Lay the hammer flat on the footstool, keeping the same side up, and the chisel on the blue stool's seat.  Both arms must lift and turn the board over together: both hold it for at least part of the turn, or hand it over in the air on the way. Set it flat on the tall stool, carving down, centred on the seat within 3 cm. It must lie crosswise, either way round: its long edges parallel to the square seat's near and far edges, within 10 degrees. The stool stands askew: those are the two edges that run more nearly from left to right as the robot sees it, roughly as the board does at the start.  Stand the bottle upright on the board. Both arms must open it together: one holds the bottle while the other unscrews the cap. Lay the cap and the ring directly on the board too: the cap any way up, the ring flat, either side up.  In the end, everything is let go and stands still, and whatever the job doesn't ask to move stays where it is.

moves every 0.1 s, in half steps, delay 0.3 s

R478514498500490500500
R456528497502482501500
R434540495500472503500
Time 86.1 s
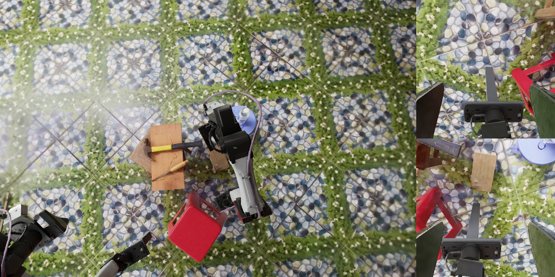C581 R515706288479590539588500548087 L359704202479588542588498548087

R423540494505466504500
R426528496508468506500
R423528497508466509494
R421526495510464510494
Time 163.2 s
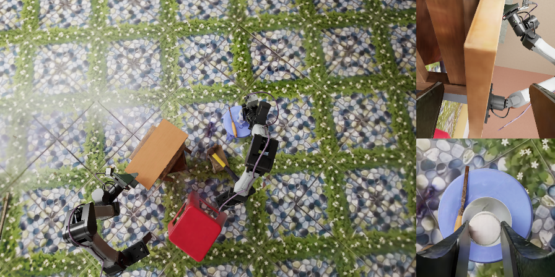C581 R557789340477566571596502529030 L412779249561515578505401515087

R503460518505500497490 L483494471
R503432528511500496490 L468492454
R503404538514500496490 L453486447
R504402539515500494490 L460480460506500502500
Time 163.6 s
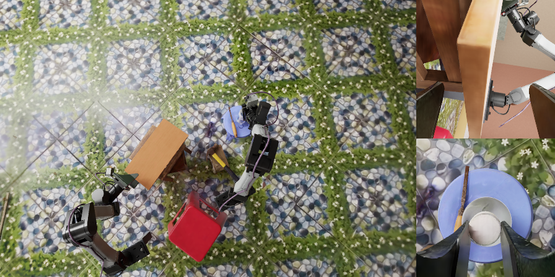C581 R557789340477566571596502529030 L412779247562514577505401514087

R491378534519500492490 L468470466512504507500
R478354534526500490490 L476464470514506511500
R481358539530500491490 L482468478512506510500
R484370541532502492490 L485476483508504506500
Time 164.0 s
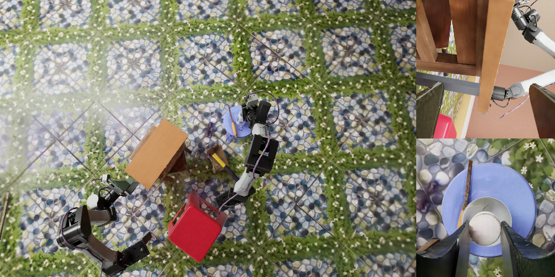C581 R557789339476569568595505529030 L406780240562515577504401516087

R477386522528504494490 L494480488509506508500
R460394501522504495490 L494478488513506513500
R444384490521504496490 L492472491517506517500
R455382505524504496490 L492472494516506515500
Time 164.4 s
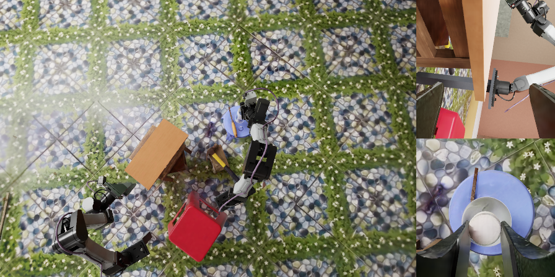C581 R553779339476568570595502531030 L404777237563513577510401509087

R458378507527506496490 L494472495516506515500
R461382504527508496490 L497474495517506517500
R451384491524508496490 L495472496520506519500
R458394497523506498490 L495476496516504515500
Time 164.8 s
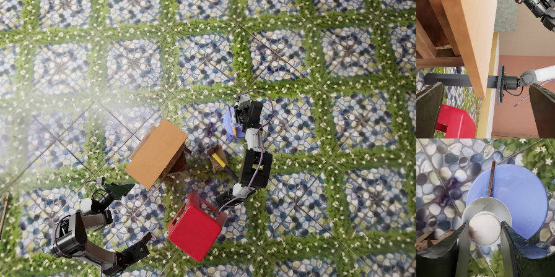C581 R544774333475569568594503533030 L404775236564511576517401500087

R457392499524508499490 L497476497517506517500
R457392496524510499490 L498474496517506517500
R449388487523510498490 L498472496520506519500
R457394493524508499490 L498474496517506517500
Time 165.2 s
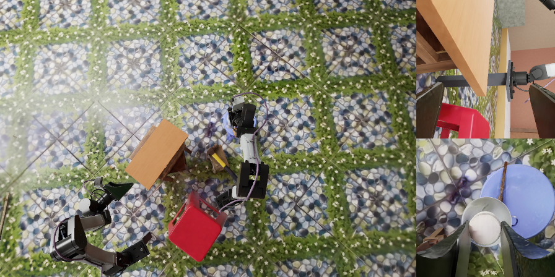C581 R535766327475569568594502533030 L404772237566510575526404489087

R458394494524508499490 L501474496517506517500
R458396492523510500490 L501474496516506518500
R449394484521510499490 L501472496519508521500
R458400492523510500490 L501476496515506517500
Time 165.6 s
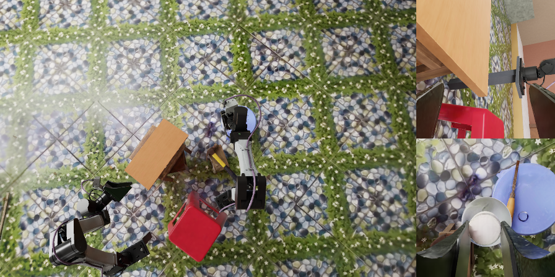C581 R527760322475569568594501534030 L404770237567508574534408480087

R459398490524512502490 L502478494516506515500
R459396490523514503490 L504480495516508515500
R451390484524514502490 L504476495519508518500
R458392494525512505490 L504476495516506515500
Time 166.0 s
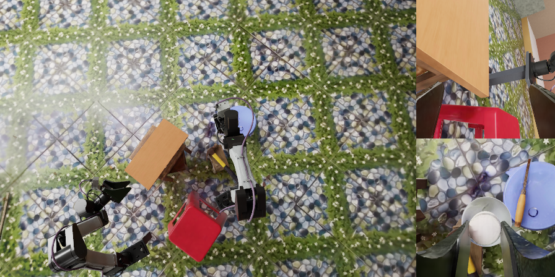C581 R519754316475570567594500535030 L403767237568507573542414470087

R457384496526512506490 L504474498517506517500
R456376500529514506490 L507476498519508518500
R446364497532514505490 L508476499519508521500
R452366505534514509490 L510478498517508517500
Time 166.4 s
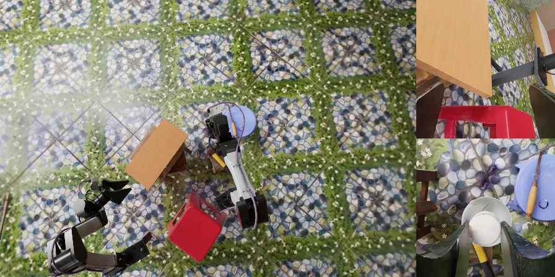C581 R510751307476573564593499536030 L403765237570507571548422460087

R456366503532516511490 L516482505517508517500
R457370499531518512490 L520488511519508515500
R449368490530518511490 L523488519522508518500
R455374495530516514490 L515486520520506516500
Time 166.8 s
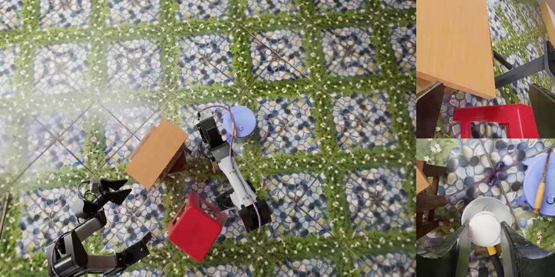C581 R502745302476573564593497537030 L403763238571506570553430452087

R457372496530516514490 L514490530525504517500
R457372493530518514490 L517492539528502520500
R449370487528518513490 L521494548531502522500
R455382495526516516490 L513498544525498517500
